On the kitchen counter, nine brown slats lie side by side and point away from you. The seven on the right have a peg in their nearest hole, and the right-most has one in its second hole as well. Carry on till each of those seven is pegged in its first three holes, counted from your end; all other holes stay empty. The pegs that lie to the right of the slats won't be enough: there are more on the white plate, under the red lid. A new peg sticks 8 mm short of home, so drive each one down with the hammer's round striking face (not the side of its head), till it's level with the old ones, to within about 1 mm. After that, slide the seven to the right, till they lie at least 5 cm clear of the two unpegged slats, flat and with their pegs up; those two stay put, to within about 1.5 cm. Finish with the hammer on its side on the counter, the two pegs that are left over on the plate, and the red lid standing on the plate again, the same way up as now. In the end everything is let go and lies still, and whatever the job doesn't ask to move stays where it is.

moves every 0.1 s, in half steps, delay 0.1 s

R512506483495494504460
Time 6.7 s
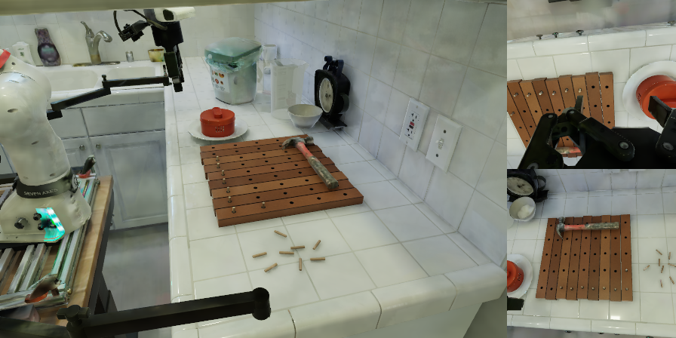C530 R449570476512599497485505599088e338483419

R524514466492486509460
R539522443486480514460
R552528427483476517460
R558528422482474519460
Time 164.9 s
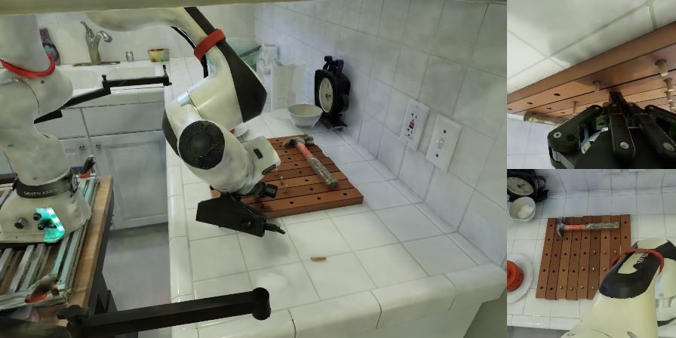C530 R502614415524572565406501534004e409486412

R500502500502500499511
R500502500500500500509
hold
R502484499
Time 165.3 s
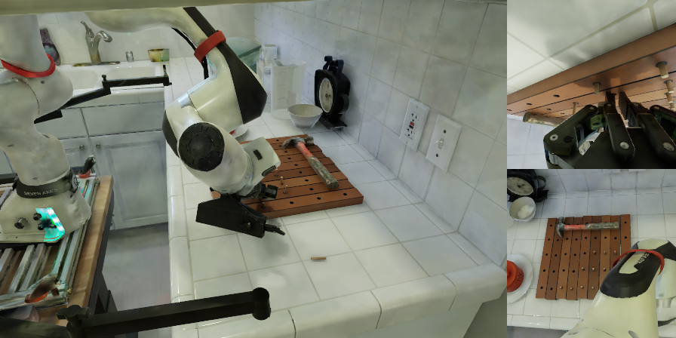C530 R502614415524572565406501533015e409486412

R502470499
R500442497
R497418500
R491424502512534534500
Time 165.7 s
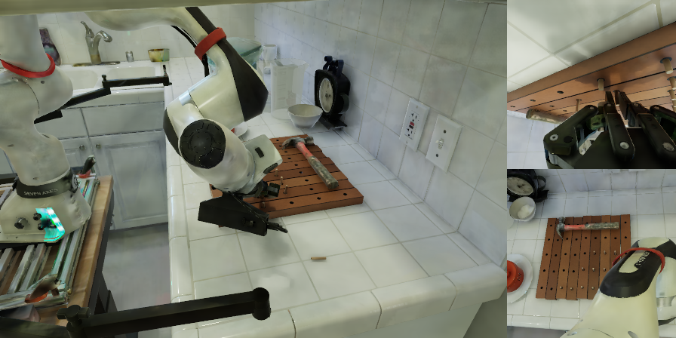C530 R504612415525572565406503534015e409486412

R484442503523568566500
R479466499530588589500
R474484500525570572500
R474492500527576578500
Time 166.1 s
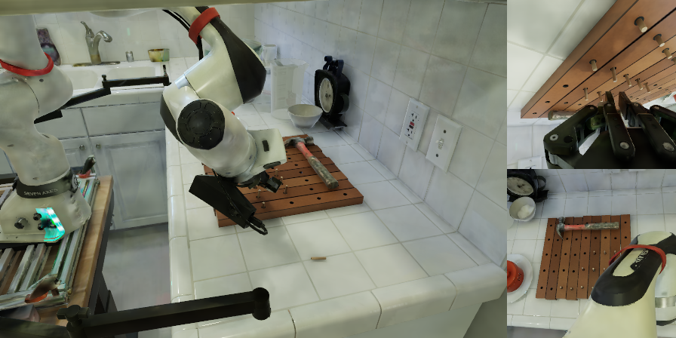C530 R506604415527571565423475559015e405484413

R476494502530588589500
R475492504532596597500
R477492506526574577500
R478492508527578581500
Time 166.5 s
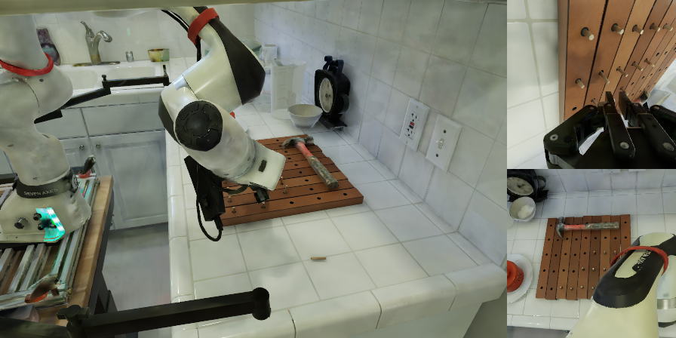C530 R505604414526571565463445575015e405484413

R477492506529588590500
R477492506532598597500
R477492506524576578500
R475492504527580581500
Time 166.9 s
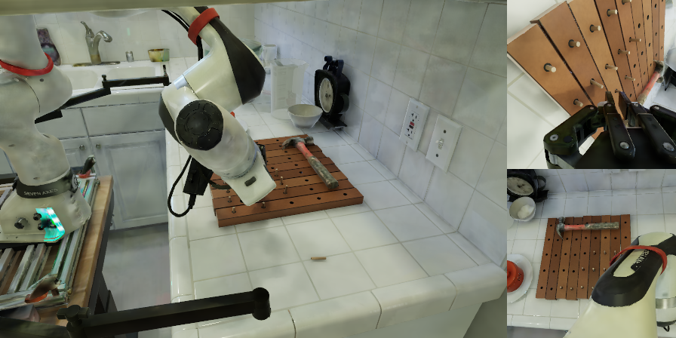C530 R506604415525572565520430569015e405484413

R477492503529590590500
R477492503532598597500
R475492504524576578500
R475492504527580581500
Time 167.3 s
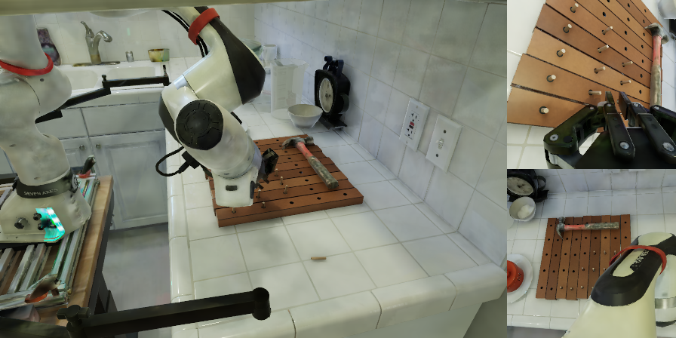C530 R506605414525571565576444533015e405484414

R475492504529588590500
R479492496526578571500
R484492490519560546500
R494482474516552526500
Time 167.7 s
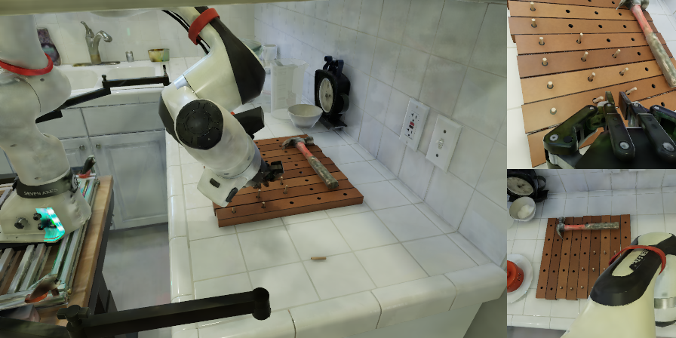C530 R506605414525571566595470496015e405484414

R506474462514554514500
R512476452512556508500
R516478446512558508500
R517484445512558508500
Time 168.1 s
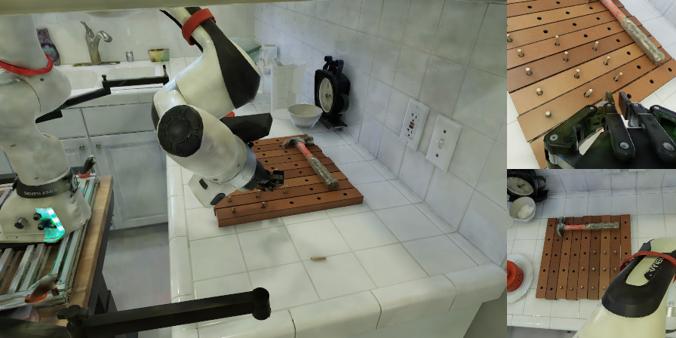C530 R509604407537568563592480467015e404483413

R517488445513558507500
R517490445512558506500
R518490442512558506500
R518492442513556507500
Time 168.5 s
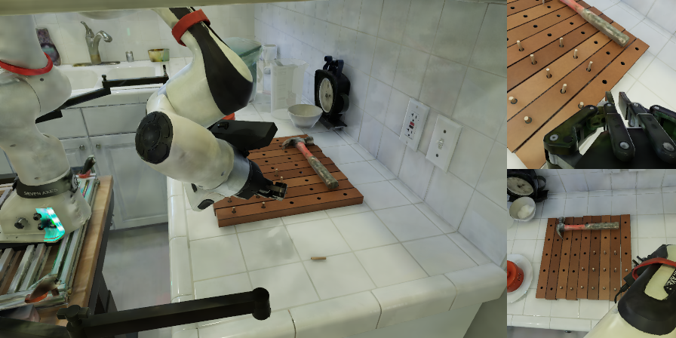C530 R514603399551566555582482445015e404483413

R518492442515556506500
R519492441515556506500
R521496440515558506500
R524500440515558506500
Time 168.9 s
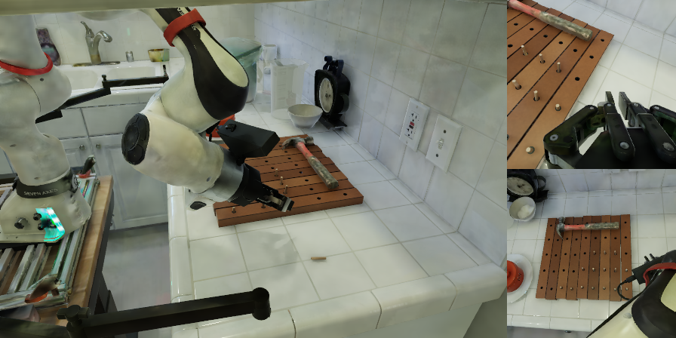C530 R519602390565563543564486424015e404483413

R526502443515556506500
R532510444515556506500
R536518443513556507500
R534534447513556507500
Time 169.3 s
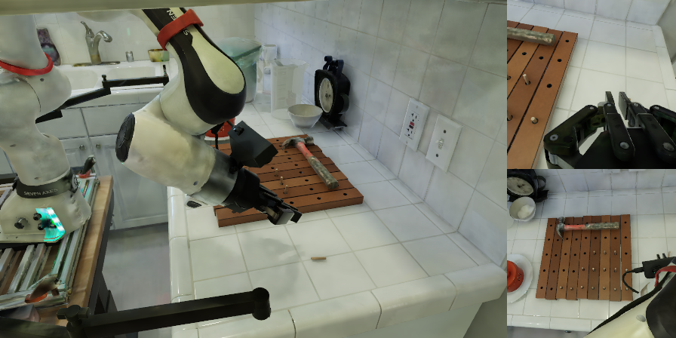C530 R522601379576561525537492408015e405484413

R532548451515554506500
R527556463512546506500
R520558471509538505500
R515544480504524505500
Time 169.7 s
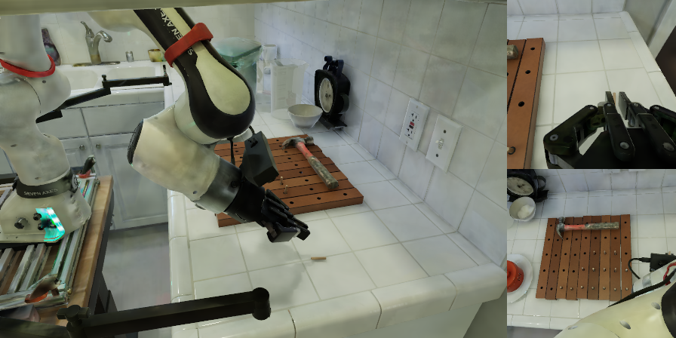C530 R526607373579560510513500401015e411487413

R516534487501514504500
R517524492498508504500
R517520492498506504500
R516518495497504503500
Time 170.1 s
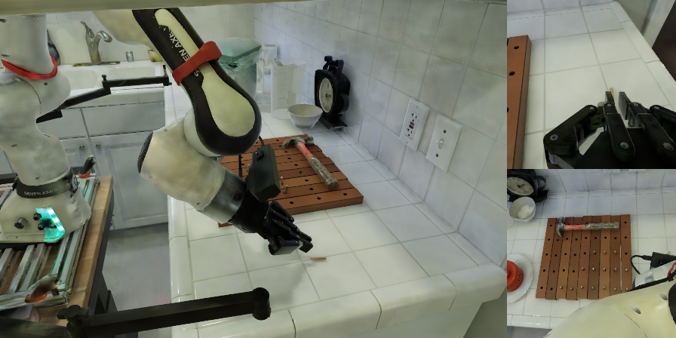C530 R528613372579560506506502400015e416490412

R513516494
R513516497
R513516497
R513514497
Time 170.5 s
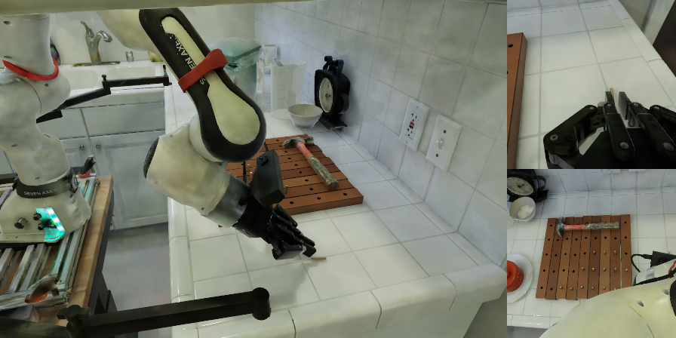C530 R530616371579561505505501400015e419492412

R510510497
R507504497
R506500498
R504498499
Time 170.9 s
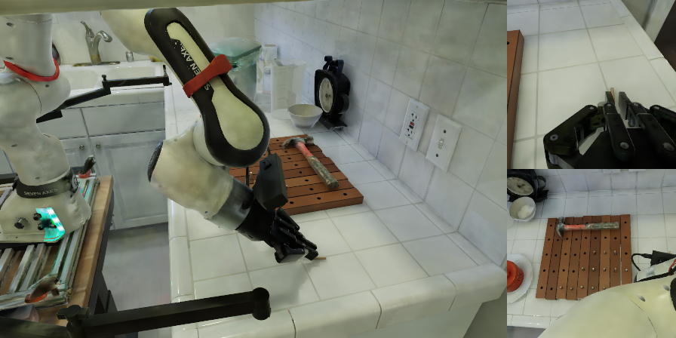C530 R531617371579561505505501400015e420493412

R502496499
hold
hold
hold
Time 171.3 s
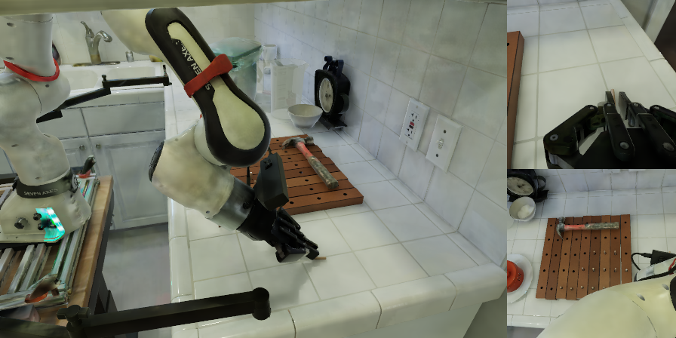C530 R531617371579561505505501400015e420493412

hold
hold
hold
hold
